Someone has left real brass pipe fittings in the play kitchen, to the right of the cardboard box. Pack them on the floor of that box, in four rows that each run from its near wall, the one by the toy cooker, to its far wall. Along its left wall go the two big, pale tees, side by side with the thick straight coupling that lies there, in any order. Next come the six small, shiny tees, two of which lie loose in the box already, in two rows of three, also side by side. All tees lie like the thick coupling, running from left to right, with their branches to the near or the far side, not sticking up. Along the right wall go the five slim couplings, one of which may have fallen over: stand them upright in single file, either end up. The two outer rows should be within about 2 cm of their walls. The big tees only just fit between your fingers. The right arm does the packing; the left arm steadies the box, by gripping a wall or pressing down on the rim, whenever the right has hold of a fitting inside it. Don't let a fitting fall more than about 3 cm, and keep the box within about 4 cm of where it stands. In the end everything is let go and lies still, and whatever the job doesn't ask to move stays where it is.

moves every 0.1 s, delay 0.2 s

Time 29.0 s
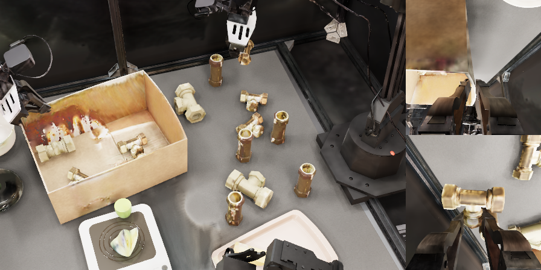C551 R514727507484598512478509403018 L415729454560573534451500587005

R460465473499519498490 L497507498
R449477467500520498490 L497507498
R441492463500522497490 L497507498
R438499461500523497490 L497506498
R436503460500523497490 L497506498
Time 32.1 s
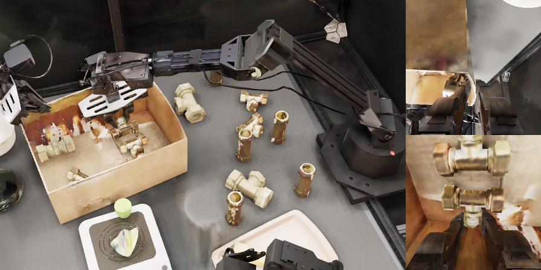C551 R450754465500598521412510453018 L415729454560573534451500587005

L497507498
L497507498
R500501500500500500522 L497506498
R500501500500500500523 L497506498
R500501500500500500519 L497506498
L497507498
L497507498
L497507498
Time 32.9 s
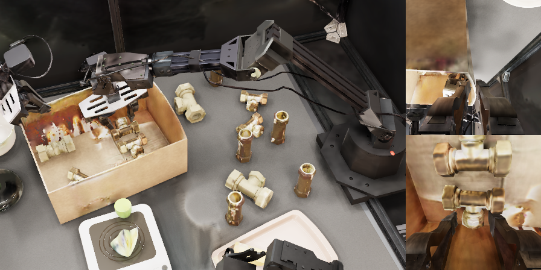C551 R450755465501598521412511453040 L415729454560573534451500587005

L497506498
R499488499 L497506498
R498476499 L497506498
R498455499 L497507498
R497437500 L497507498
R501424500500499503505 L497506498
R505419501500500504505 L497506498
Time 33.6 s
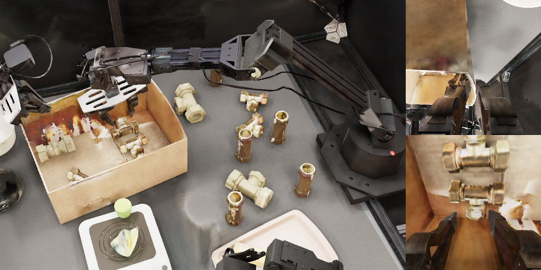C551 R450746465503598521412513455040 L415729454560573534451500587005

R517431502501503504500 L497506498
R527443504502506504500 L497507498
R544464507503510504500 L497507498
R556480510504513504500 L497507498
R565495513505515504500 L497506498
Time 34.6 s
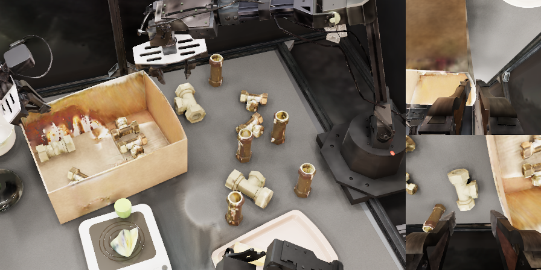C551 R491724473504596529401507489044 L415729454560573534451500587005

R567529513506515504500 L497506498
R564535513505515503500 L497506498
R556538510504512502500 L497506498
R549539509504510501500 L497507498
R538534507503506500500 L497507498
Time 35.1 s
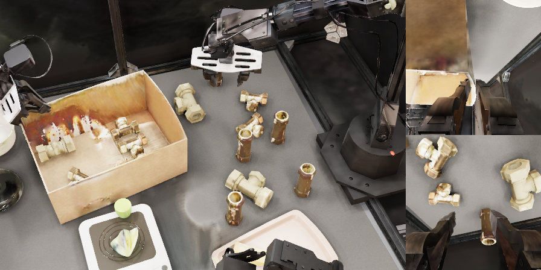C551 R518736479505593535401500513044 L415729454560573534451500587005

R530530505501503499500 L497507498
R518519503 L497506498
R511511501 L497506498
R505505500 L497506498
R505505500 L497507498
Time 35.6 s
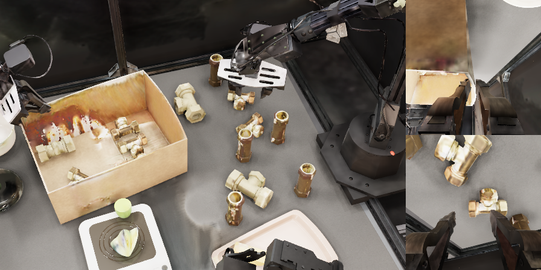C551 R526744480505593536402499518044 L415729454560573534451500587005

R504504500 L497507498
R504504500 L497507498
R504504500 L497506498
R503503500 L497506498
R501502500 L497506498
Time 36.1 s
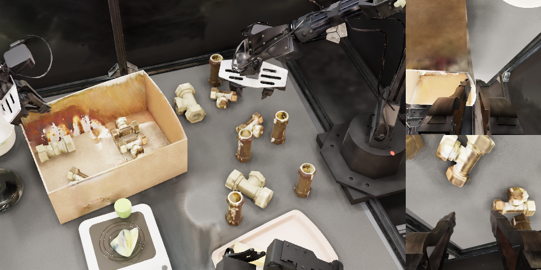C551 R527745480506593536402499518044 L415729454560573534451500587005

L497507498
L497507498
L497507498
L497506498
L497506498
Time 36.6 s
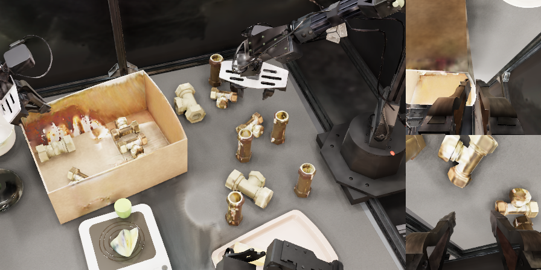C551 R527745480507593536402500518044 L415729454560573534451500587005

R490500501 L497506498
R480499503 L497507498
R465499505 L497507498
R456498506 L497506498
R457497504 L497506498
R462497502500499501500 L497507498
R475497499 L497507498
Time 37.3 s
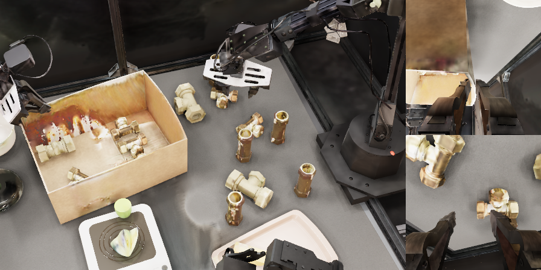C551 R514746483508593536402501519044 L415729454560573534451500587005

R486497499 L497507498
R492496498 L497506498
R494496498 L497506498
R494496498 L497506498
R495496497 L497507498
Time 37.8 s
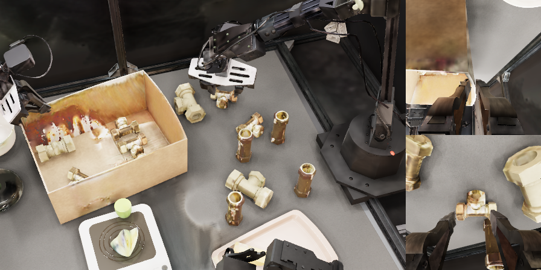C551 R511746483508593536402501520044 L415729454560573534451500587005

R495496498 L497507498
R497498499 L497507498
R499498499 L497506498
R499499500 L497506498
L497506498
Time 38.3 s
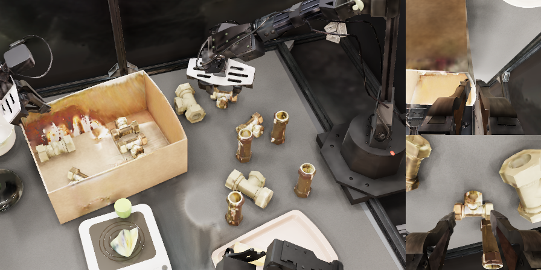C551 R509746483507593536402500518044 L415729454560573534451500587005

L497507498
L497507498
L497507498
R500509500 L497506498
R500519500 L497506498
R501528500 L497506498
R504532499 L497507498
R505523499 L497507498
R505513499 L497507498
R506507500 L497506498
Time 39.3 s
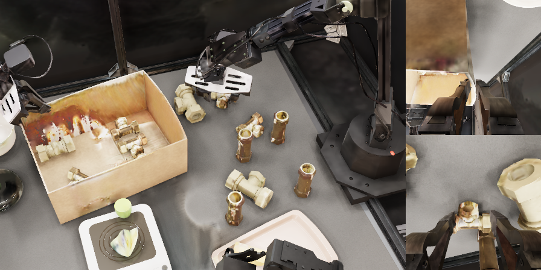C551 R508753483505593536402499518044 L415729454560573534451500587005

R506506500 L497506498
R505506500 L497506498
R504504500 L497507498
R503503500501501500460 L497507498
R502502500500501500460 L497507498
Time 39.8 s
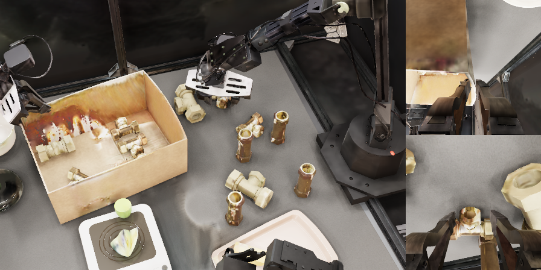C551 R509755483506593536402500518044 L415729454560573534451500587005

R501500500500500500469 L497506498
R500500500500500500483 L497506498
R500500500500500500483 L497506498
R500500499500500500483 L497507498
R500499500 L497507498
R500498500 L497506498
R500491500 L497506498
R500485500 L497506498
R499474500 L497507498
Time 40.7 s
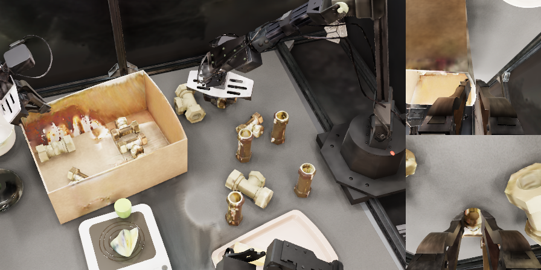C551 R509755482507593536402500519018 L415729454560573534451500587005

R497466501 L497507498
R494467502 L497507498
R494473501 L497506498
R494482501 L497506498
R494488501 L497506498
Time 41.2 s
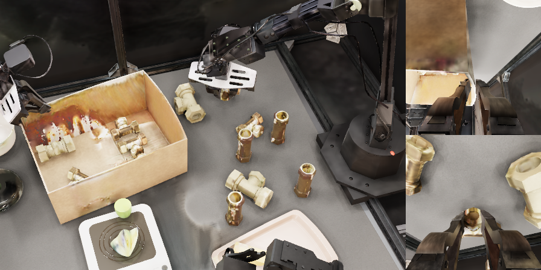C551 R511746482509593536402502519018 L415729454560573534451500587005

R493491501 L497507498
R493492500 L497507498
R493491501 L497506498
R493491501 L497506498
R495494501 L497506498
R497496500 L497507498
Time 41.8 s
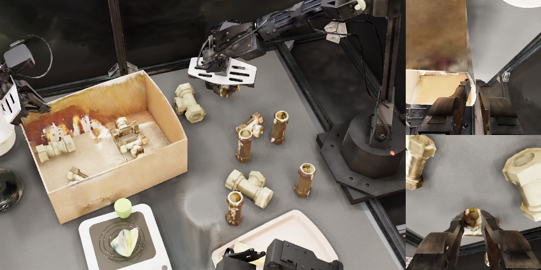C551 R510744483508593536402501519018 L415729454560573534451500587005

R499498500 L497507498
L497507498
L497506498
L497506498
L497506498
L497507498
R493491497 L497507498
R486483494500498500490 L497506498
R473468487499492500490 L497506498
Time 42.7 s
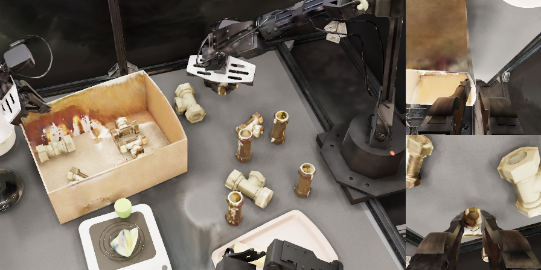C551 R508742482507593537402500518018 L415729454560573534451500587005

R463457482498486500490 L497506498
R455450478498480501490 L497507498
R451448476498477501490 L497507498
R447452474499476501490 L497506498
R444459473499476500490 L497506498
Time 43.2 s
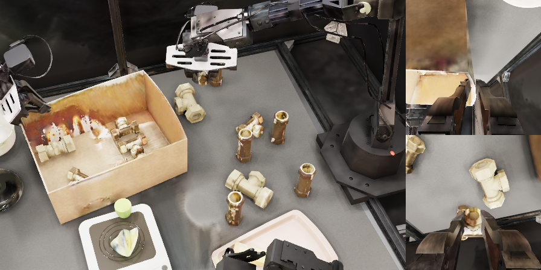C551 R493724475498593536400500495018 L415729454560573534451500587005

R439468471500475500490 L497506498
R437473470500475500490 L497507498
R435479469501481500490 L497507498
R434483469501487500490 L497506498
R440495471500494500490 L497506498
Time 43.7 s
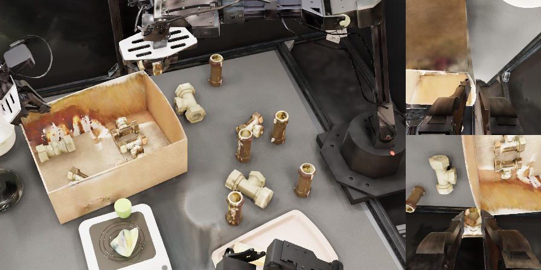C551 R467708462485593534409500458018 L415729454560573534451500587005

R445507473 L497506498
R455527478 L497507498
R463541482 L497507498
R473556487 L497506498
R478565490 L497506498
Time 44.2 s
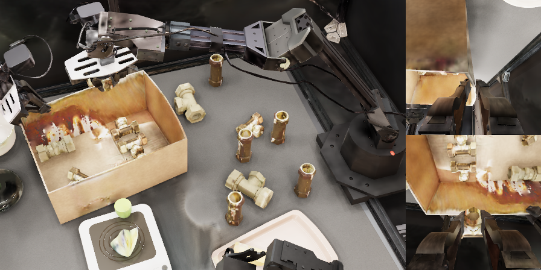C551 R445714451483593533412501453018 L415729454560573534451500587005

R482568493 L497506498
R484570493 L497507498
R490560495 L497507498
R496552497 L497506498
R500537498 L497506498
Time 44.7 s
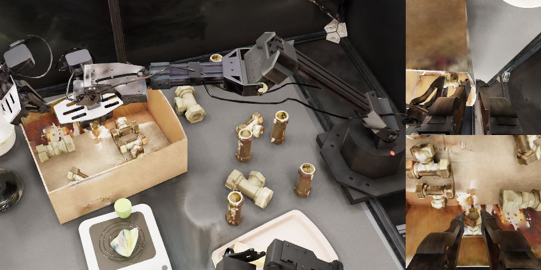C551 R438742448483593533412500453018 L415729454560573534451500587005

R502527500 L497506498
R503517501 L497507498
R503513501 L497507498
R502508501 L497506498
R502504501 L497506498
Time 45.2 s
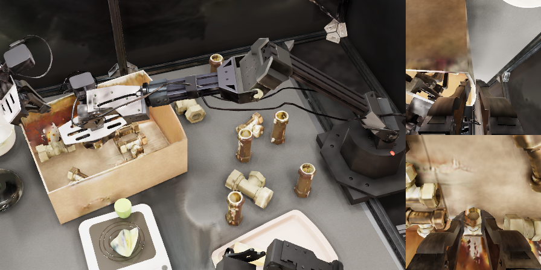C551 R438753448483593533412501452018 L415729454560573534451500587005

R501502501 L497506498
L497507498
L497507498
L497507498
L497506498
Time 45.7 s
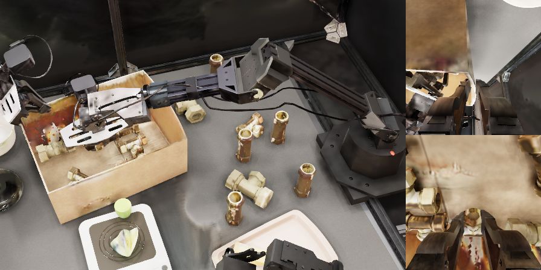C551 R439754448483593533412500453018 L415729454560573534451500587005

L497506498
L497506498
L497507498
L497507498
L497507498
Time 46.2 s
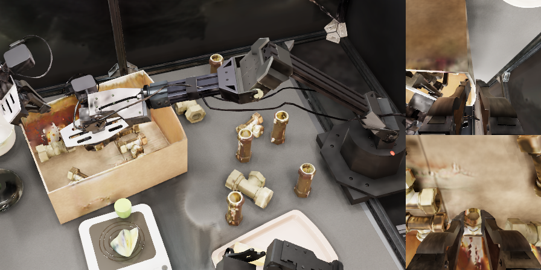C551 R439754448483593533412500453018 L415729454560573534451500587005

L497506498
R500500500500500500520 L497506498
R500500500500500500520 L497506498
R500499500500500500517 L497507498
L497507498
L497507498
L497506498
L497506498
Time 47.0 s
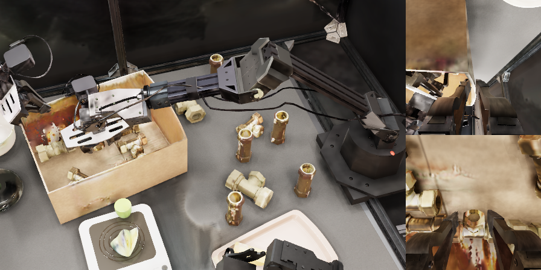C551 R439754447483593533412501453037 L415729454560573534451500587005

R499489501 L497506498
R499479501 L497507498
R497468497497495503500 L497507498
R493458494495490505500 L497506498
R488465485491481509500 L497506498
R485479478489475511500 L497506498
R480490471488471515507 L497507498
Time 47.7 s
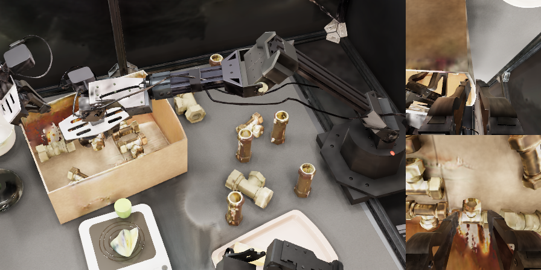C551 R437744444475594523421493440037 L415729454560573534451500587005

R479495468488470516507 L497507498
R481497471491476516500 L497507498
R483497474493482514500 L497506498
R489497485496490509500 L497506498
R493495493497496505500 L497506498
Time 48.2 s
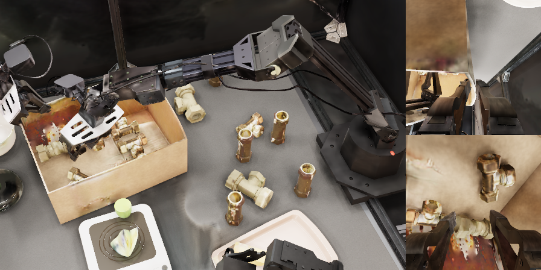C551 R430745432454589497451472417043 L415729454560573534451500587005

R497494497498499502500 L497507498
R498494499 L497507498
R498494500 L497507498
R498494500 L497506498
R498494501 L497506498
